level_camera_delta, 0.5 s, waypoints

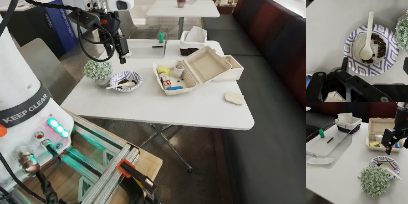R -149 280 531, 0 100 0, -69 0 73, 87. Camera 433, -2 69 72, 100 3 0

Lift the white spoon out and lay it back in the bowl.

R496511494499501507460
